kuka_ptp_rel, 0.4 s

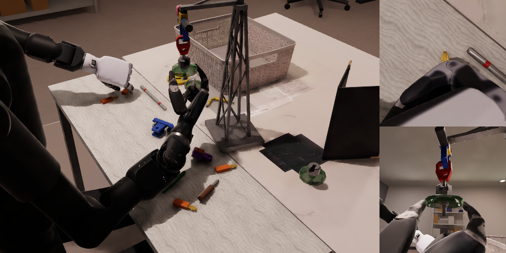R joints -24 0 10 13 42 -5 19, 451 2 224, -5 70 71, 100 4 3, 60, tips 6 82 173, 7 159 179, -12 101 122, -23 102 121, -37 101 123. L joints -25 68 -49 -17 74 1 -12, 409 344 9, 27 26 -93, 68 -73 -1, 36, tips 29 105 163, 31 164 168, 30 111 106, 50 114 101, 65 118 97. Camera 47 -779 683, 39 72 -58, 88 -48 -1

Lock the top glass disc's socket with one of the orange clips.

R: GRIP(45.0)
L: PTP_REL {A1 0.52, A2 -0.44, A3 -0.04, A4 0.59, A5 0.69, A6 0.30, A7 0.73}
L: GRIP(13.2)
L: SET_thumb({thumb_x -0.2, thumb_y 6.1, thumb_z -1.3})
L: SET_index({index_x -0.1, index_y -10.4, index_z -1.9})
